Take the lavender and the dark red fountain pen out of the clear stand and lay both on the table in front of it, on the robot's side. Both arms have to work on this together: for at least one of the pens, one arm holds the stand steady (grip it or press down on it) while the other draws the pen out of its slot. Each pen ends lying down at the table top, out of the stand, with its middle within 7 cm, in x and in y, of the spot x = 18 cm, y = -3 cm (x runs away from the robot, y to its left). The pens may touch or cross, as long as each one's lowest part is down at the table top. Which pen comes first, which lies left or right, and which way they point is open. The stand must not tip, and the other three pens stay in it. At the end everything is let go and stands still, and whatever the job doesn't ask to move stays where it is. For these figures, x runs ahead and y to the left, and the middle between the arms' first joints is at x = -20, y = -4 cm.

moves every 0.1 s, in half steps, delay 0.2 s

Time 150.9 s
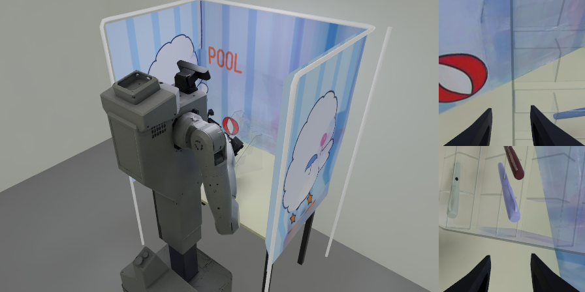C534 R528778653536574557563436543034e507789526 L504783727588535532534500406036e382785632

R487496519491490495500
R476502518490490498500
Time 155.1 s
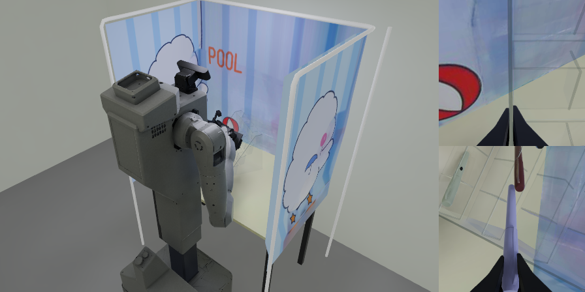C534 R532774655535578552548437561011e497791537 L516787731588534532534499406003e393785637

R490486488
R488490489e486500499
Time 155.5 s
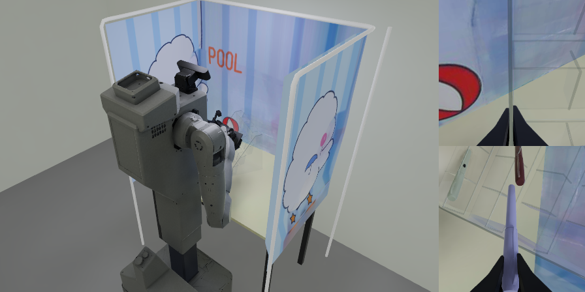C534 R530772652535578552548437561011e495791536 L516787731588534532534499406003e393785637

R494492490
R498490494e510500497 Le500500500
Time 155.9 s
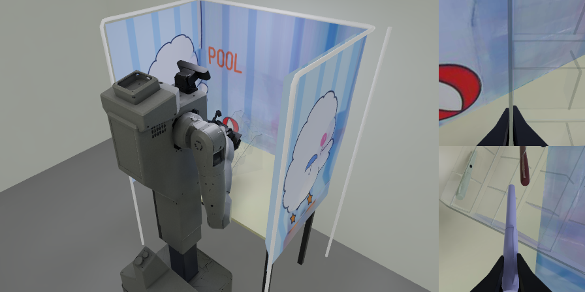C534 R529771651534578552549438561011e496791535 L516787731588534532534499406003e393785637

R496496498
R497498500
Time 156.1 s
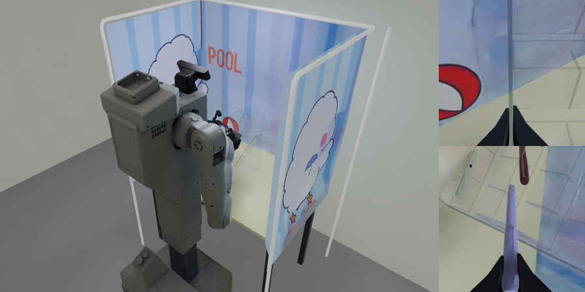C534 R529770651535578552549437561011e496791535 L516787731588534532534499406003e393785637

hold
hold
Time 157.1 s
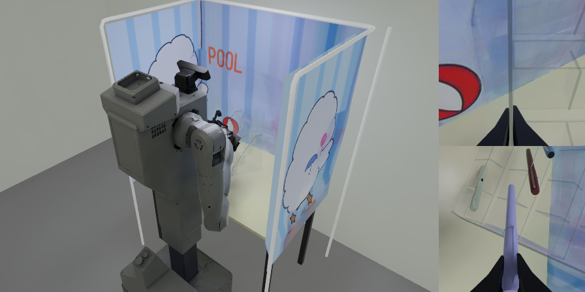C534 R525777649522579557558443558011e490791528 L516787731588534532534499406003e393785637

R474566475508502538490
R481566477508502538490
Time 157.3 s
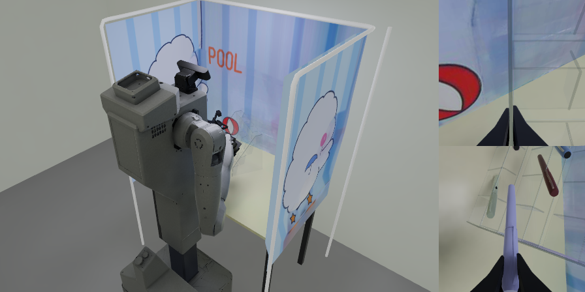C534 R522783646511579560565449555011e484790523 L516787731588534532534499406003e393785637

R488570479508502538490
R492568481508502538490
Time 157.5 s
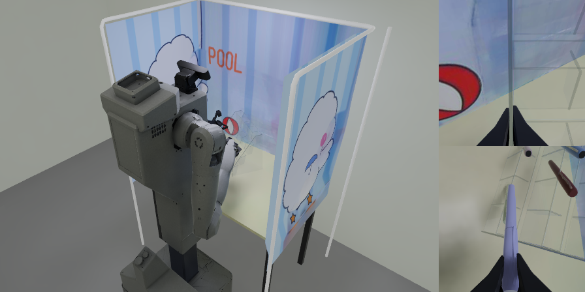C534 R520788644501578563572456554011e478789519 L516787731588534532534499406003e393785637

R496566483509502539490
R498564486511502538490
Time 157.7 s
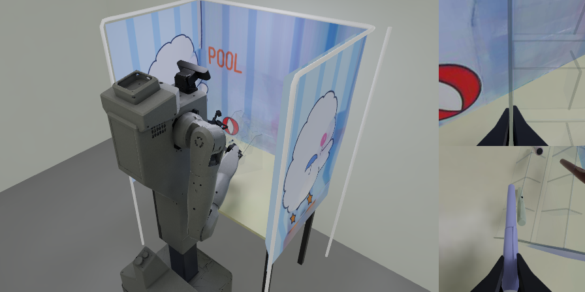C534 R519795642491575566577464552011e474788517 L516787731588534532534499406003e393785637

R498566486510502536490e490494482
R496566485508502538490e502496480
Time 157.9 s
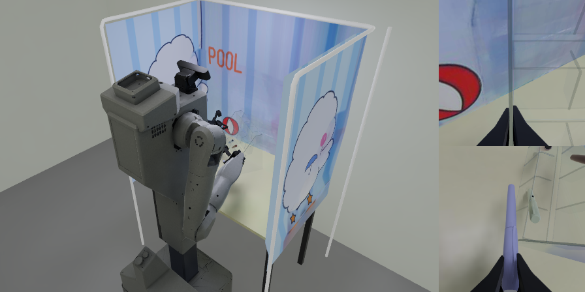C534 R520800641481570569582472550011e470787516 L516787731588534532534499406003e393785637

R502564480507502533490
R507560481506504529490
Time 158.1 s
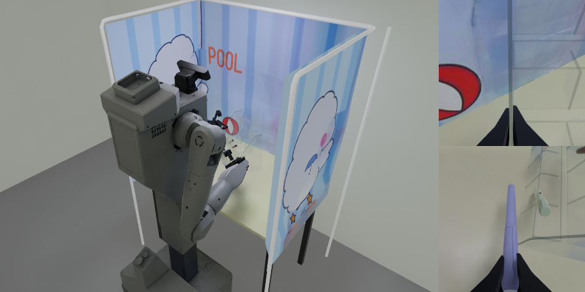C534 R518806641471563572585482550011e469786515 L516787731588534532534499406003e393785637

R499542490505502522490
R497532497503500516490e517500489
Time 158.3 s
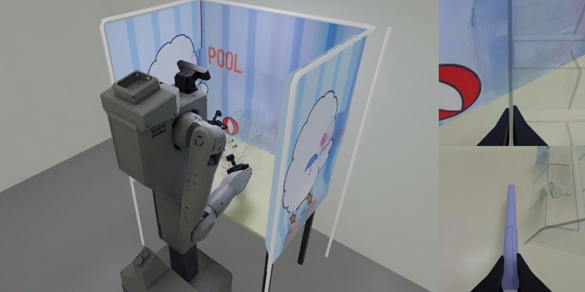C534 R520812638467559574587489548011e469786514 L516787731588534532534499406003e393785637

R497526500502500512490e524502485
R503526495501500507490
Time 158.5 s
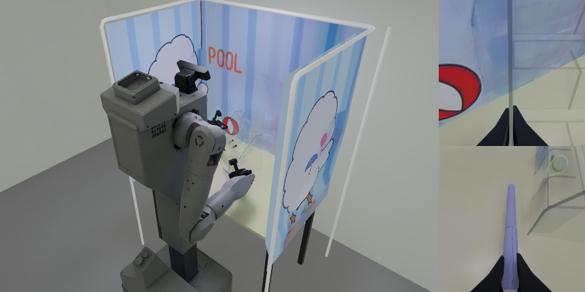C534 R519816638463556575588495547011e469786514 L516787731588534532534499406003e393785637

R506524498502502506490
R504518502502502506490
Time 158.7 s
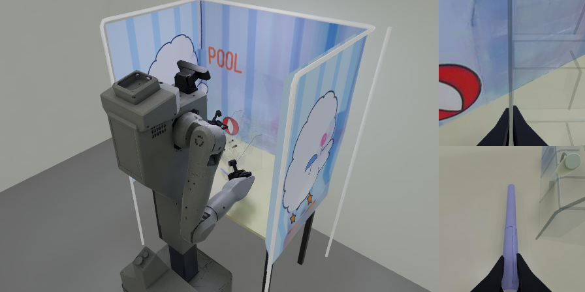C534 R518818637461555574587497549011e471786513 L516787731588534532534499406003e393785637

R503514500502502506490e513502494
R504514502e516502491
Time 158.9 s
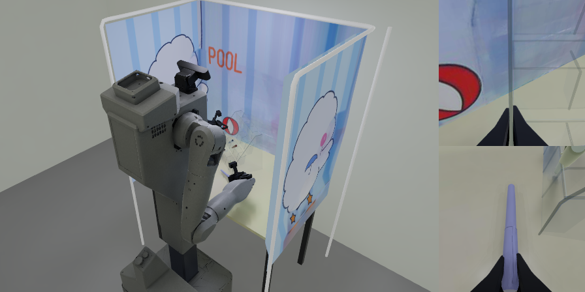C534 R518820637460553575588498548011e471786513 L516787731588534532534499406003e393785637

R507516499500500503490
R506514498
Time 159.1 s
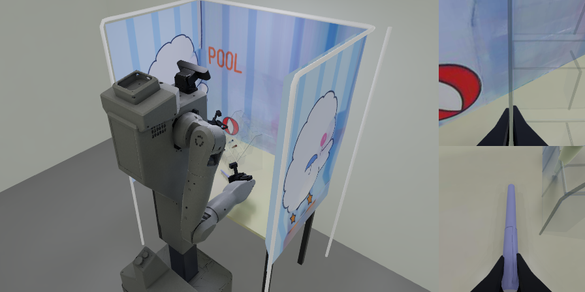C534 R519821637460552576588499547011e472786512 L516787731588534532534499406003e393785637

R504504502
hold
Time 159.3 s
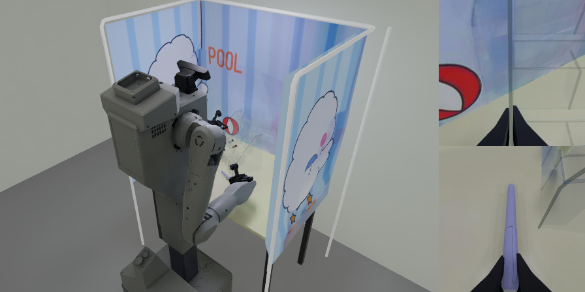C534 R519823637460552575588500547011e472786512 L516787731588534532534499406003e393785637

hold
hold
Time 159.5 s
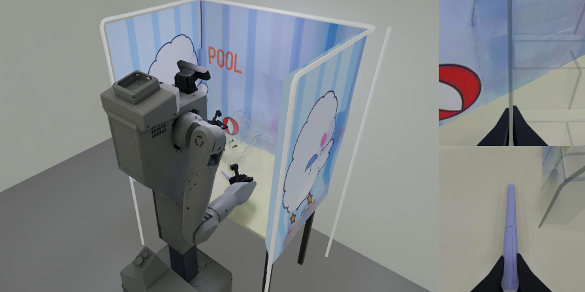C534 R519823637459552575588500547011e473786512 L516787731588534532534499406003e393785637

hold
R501500502501500502520
R500500500501500502520
R500500500500500500516
hold
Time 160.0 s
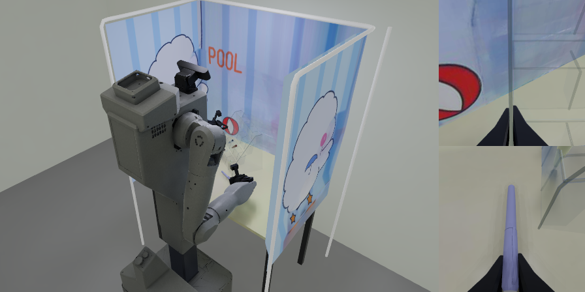C534 R519823637459551576588500548027e473786512 L516787731588534532534499406003e393785637

hold
hold
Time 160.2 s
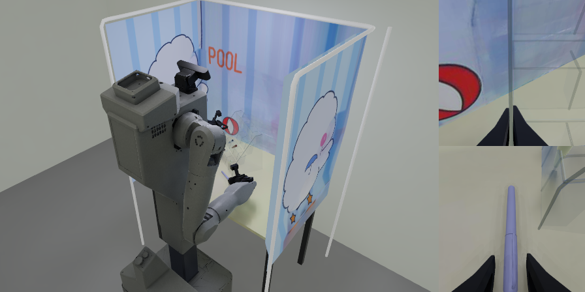C534 R519823637459551576588500548029e473786512 L516787731588534532534499406003e393785637

hold
R502490496
R503480495499500496500
R503460495498500491500
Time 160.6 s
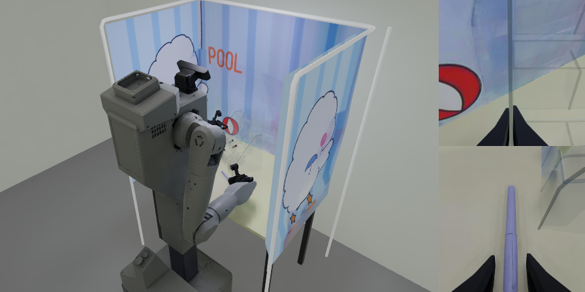C534 R519823637459551575588501547029e473786512 L516787731588534532534499406003e393785637

R505444496495500488500
R500440513490500479500
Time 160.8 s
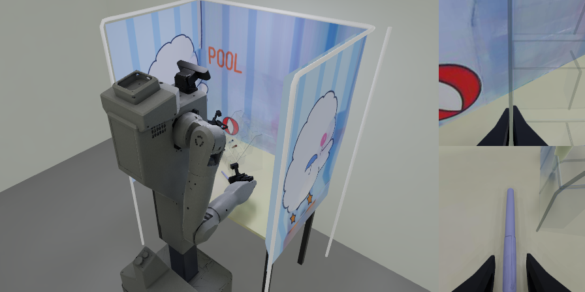C534 R520819637461553576588498547029e473786512 L516787731588534532534499406003e393785637

R493442532488500471500
R489438549489498468500
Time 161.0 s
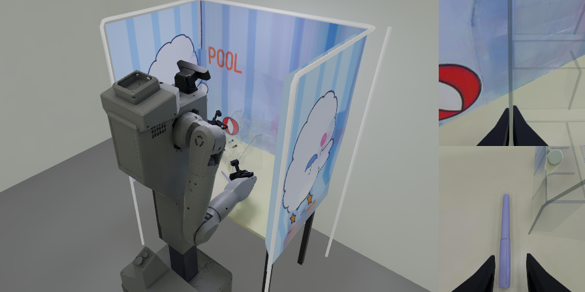C534 R521814637465559573588495546029e474786511 L516787731588534532534499406003e393785637

R498434554490500466500e556512526
R504436554489502465500e568514534
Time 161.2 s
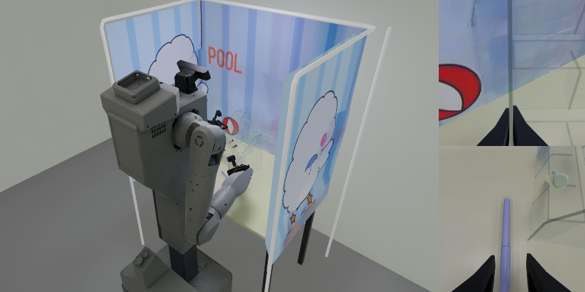C534 R518809642471566570587488548029e477787512 L516787731588534532534499406003e393785637

R507438552488502463500
R514438557488500463500
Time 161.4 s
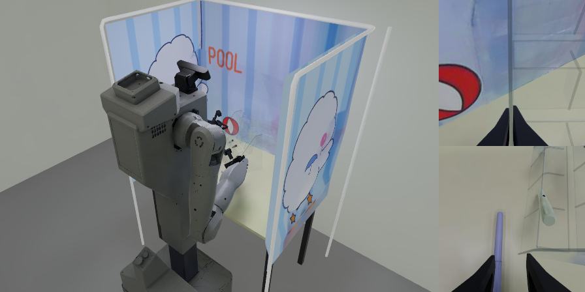C534 R518803647480572567585480548029e483788516 L516787731588534532534499406003e393785637

R516434562489500465500
R530434566488502463500e563508596
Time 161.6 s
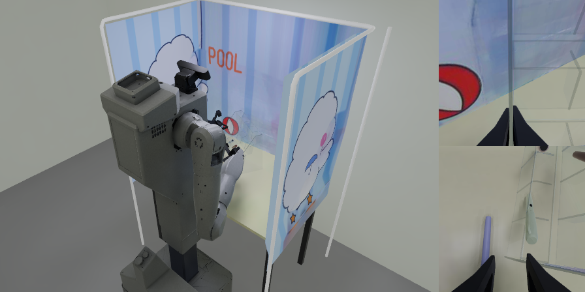C534 R517798652489577562582472549029e490790521 L516787731588534532534499406003e393785637

R534432568486502462500e550502609
R526430575489502465500
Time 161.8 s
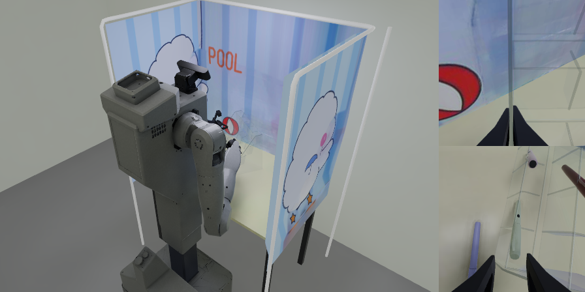C534 R520792657499581558578465551029e496790529 L516787731588534532534499406003e393785637

R520432574489500465500
R523448556491500471500e506492594
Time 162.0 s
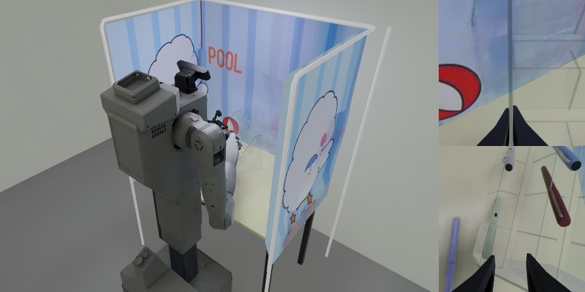C534 R522786663508583555575458552029e501790538 L516787731588534532534499406003e393785637

R527458545492502475500e472494581
R502476530497500490500e464498551
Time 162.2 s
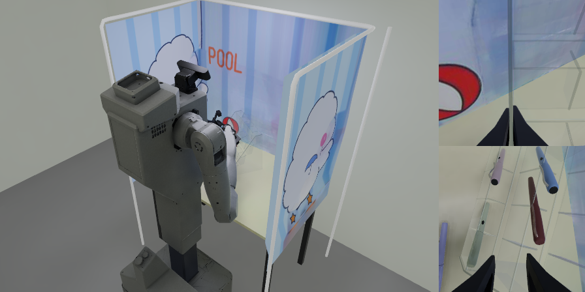C534 R524781668518584552569452554029e503790547 L516787731588534532534499406003e393785637

R490490513
hold
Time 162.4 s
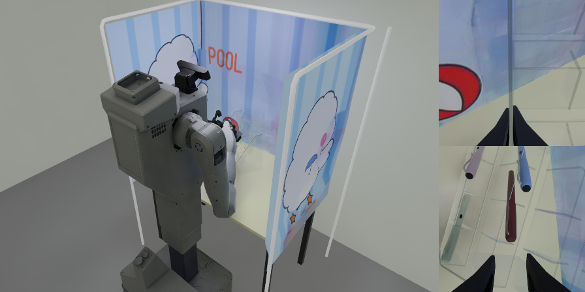C534 R525778672522583551568450554029e501789552 L516787731588534532534499406003e393785637

R500504497
R502504499
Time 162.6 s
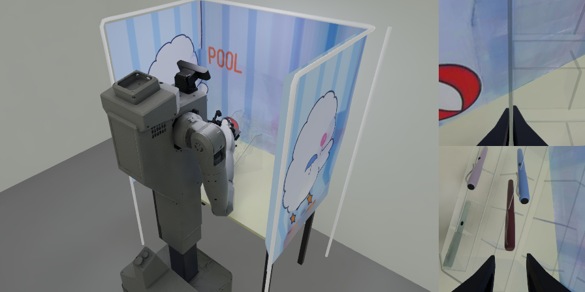C534 R524778672521583551567450555029e500789553 L516787731588534532534499406003e393785637

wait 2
R505520506
R510538512500502503500
R514550520e461502504
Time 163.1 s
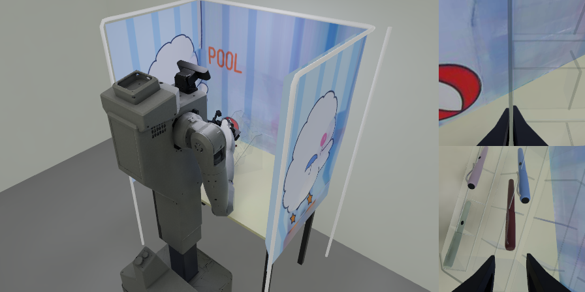C534 R524779673521583551567449555029e500789553 L516787731588534532534499406003e393785637

R512552521e458502506
R498542523
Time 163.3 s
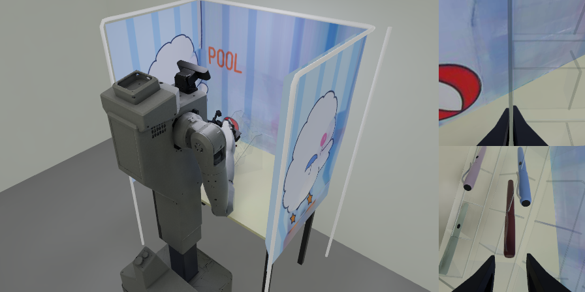C534 R528783675522583551567449554029e498789553 L516787731588534532534499406003e393785637

R499532517
R502516509500500500477
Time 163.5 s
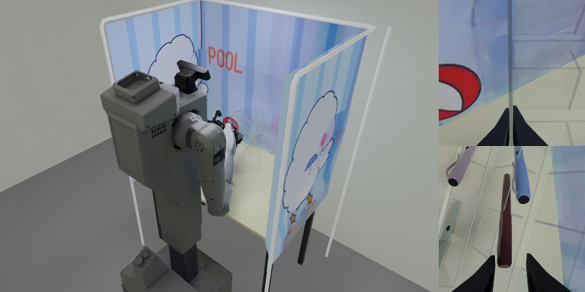C534 R528788677521584550568450553029e495789554 L516787731588534532534499406003e393785637

R500506503500500500477
R498500501500500500490
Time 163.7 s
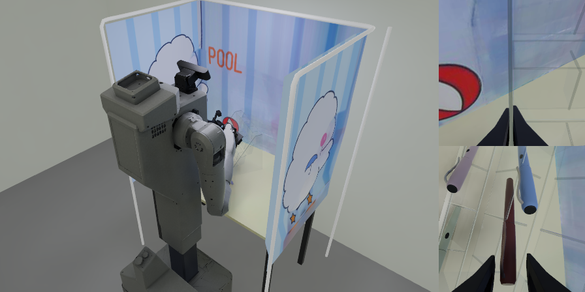C534 R529790678521584550568451554016e495789554 L516787731588534532534499406003e393785637

hold
hold
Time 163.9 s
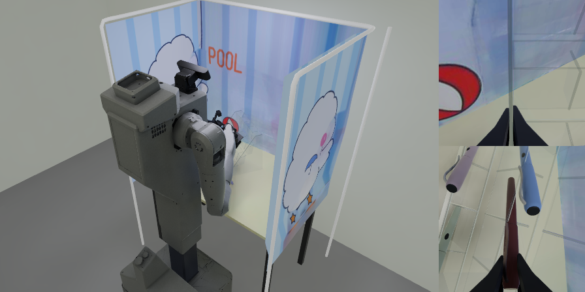C534 R529790678521584550568451554011e495789554 L516787731588534532534499406003e393785637

hold
R502488490
R503478479
R508462462
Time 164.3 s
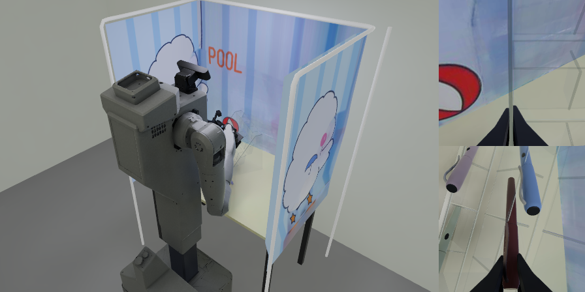C534 R528790678521584550568451554011e495789554 L516787731588534532534499406003e393785637

R510452450
R510444440
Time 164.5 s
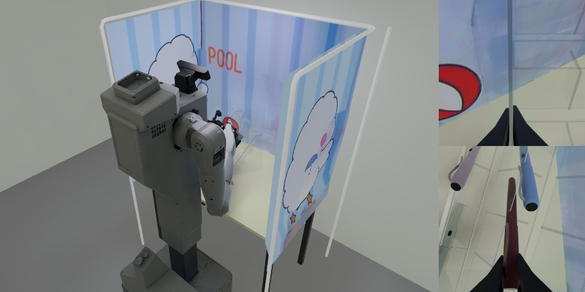C534 R528786675521584550568450554011e496790553 L516787731588534532534499406003e393785637

R510440437e498504478
R501458455e483502486
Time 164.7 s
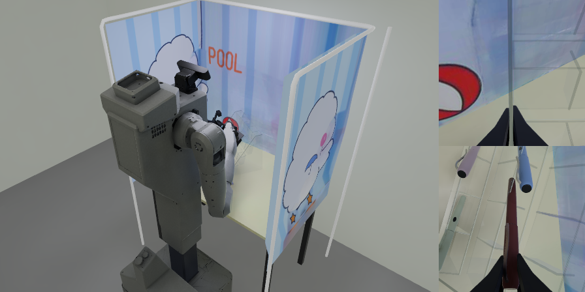C534 R529781669521584550568451554011e497790551 L516787731588534532534499406003e393785637

R492482478
R487494487
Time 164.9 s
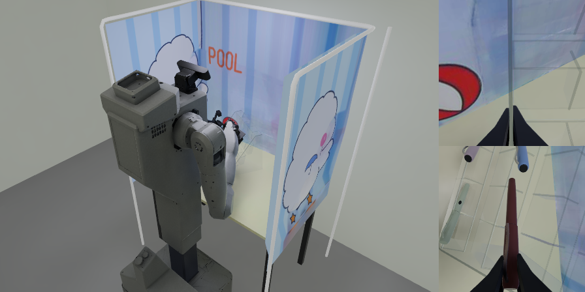C534 R532775663522583550568450553011e497790549 L516787731588534532534499406003e393785637

R487496487
R491494486
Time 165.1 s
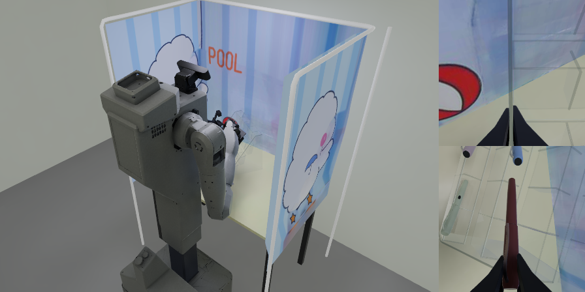C534 R530775663521584550568451554011e496790549 L516787731588534532534499406003e393785637

R493492488e479502494
R494496490e476500496
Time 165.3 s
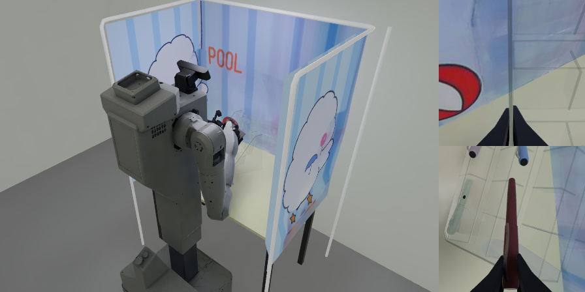C534 R530774662521584550568451554011e495790548 L516787731588534532534499406003e393785637

R491498495
R496498498
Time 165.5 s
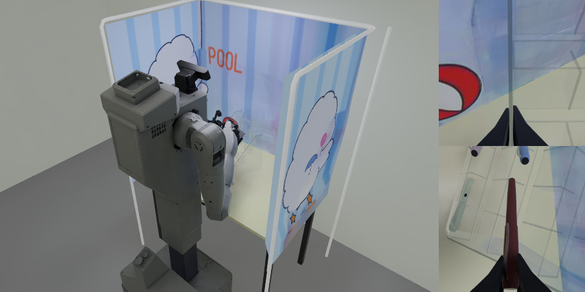C534 R528774661521584550568450554011e494790548 L516787731588534532534499406003e393785637

hold
hold
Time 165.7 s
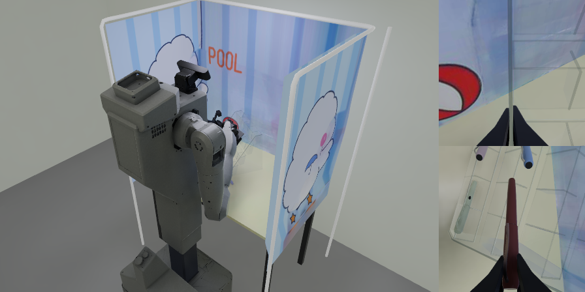C534 R528774661521584550568451554011e493790548 L516787731588534532534499406003e393785637

hold
R494514487504498507490
R489530478507498515490
R482552463508500522490 L500500500500500500520
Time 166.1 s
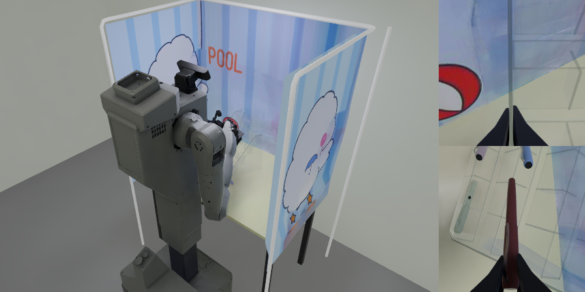C534 R527774661519584552568451554011e492791546 L516787731588534532534499406003e393785637

R477564457508500528490 L500500500500500500520
R478558458505500525490 L500498500502500499515
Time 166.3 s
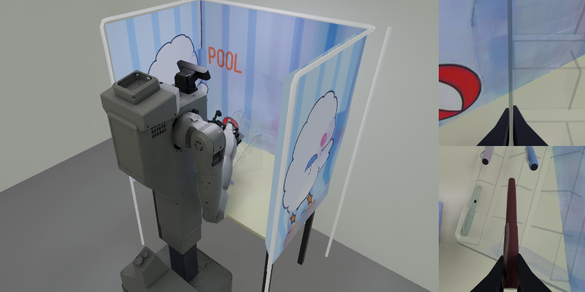C534 R526778658513583555572454552011e488791541 L516788731588535532534499406007e393785637

R479556460506500523490e472496429 L502494499502500499515
R476556462512500527490e472494427 L502496499502500499514
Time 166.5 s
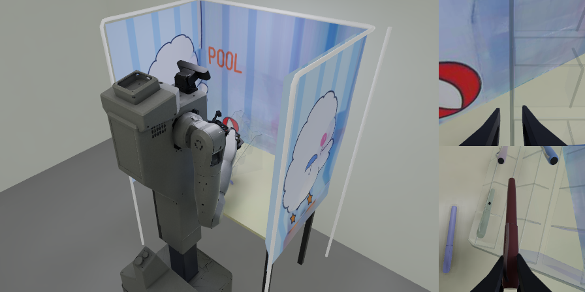C534 R524785653505583556576460552011e483791535 L516788732588535532534499406022e393785637

R484554459506500523490 L503494500502500499508
R484562453504500523490 L496492498
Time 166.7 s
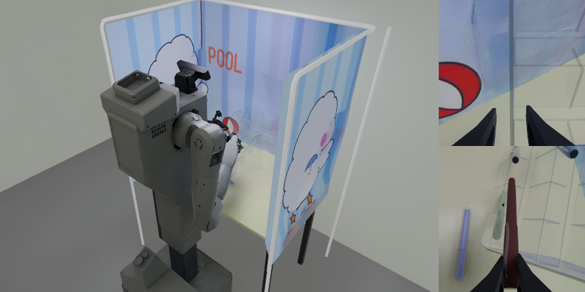C534 R521788651496579561579465550011e480790529 L516788732588535532534499406034e393785637

R474560459510498528490 L489490496
R476554465508500525490 L488492495
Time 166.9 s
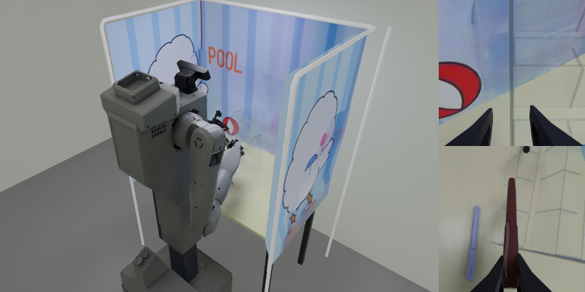C534 R521793646491577563581469549011e476789523 L516788732588535532534499406035e393785636

R477562460506500526490e472486448 L477488491
R476560462510500528490e481484446 L465482490
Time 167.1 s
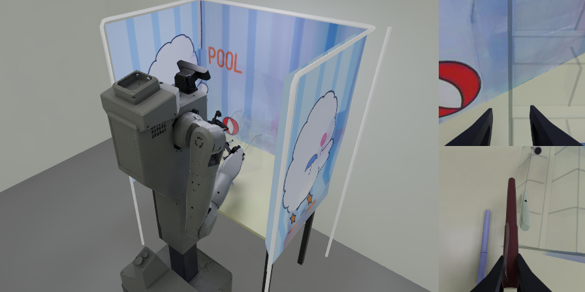C534 R519799642484574565584475549011e472788519 L515788731588535532534499406035e392785636

R485558460506500523490 L467484489
R486564455504500523490 L464486486500500500507
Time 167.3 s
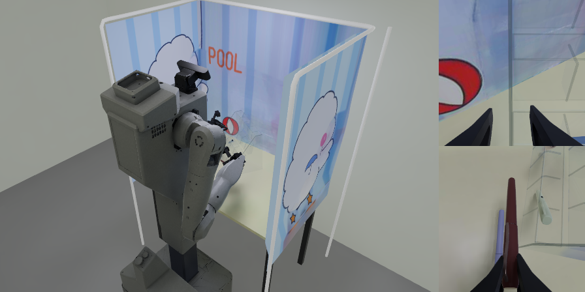C534 R516802641476568570586481548011e469786514 L512787730588535532535499406035e390785635

R478554464508500525490 L463484481500502500507
R480550470506500523490e489488468 L465482483
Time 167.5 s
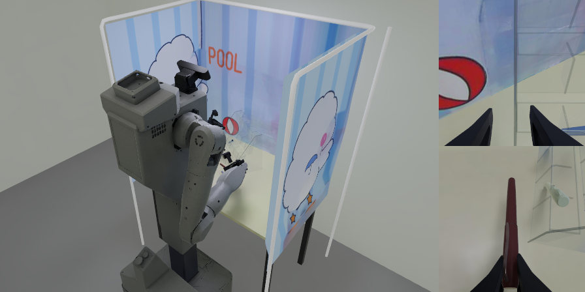C534 R515808636471565570587487548011e467785511 L508786729587536533535499406038e387785633

R488534479503500513490e504494473 L477488491
R497532484501500507490 L485490492
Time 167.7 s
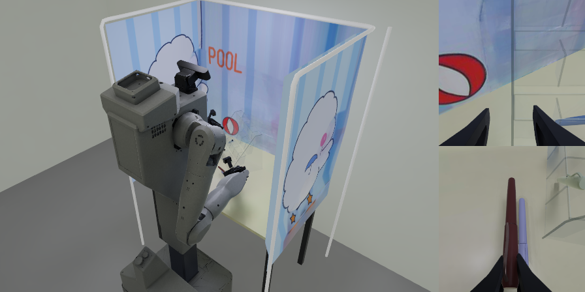C534 R513813633466560573588493547011e465784508 L505784728587536533535500406041e384785632

R499528493504500507490 L489490491
R496524495502500509490 L488488492
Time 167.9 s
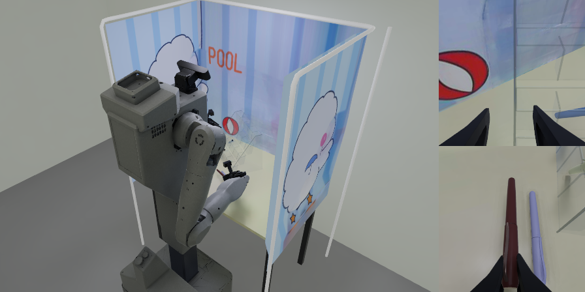C534 R512816631464559572587495548011e465783506 L503784728587536532535500406041e382785632

R498526494501502507490e509500489 L489492493
R499518496502502506490e513500487 L491492495
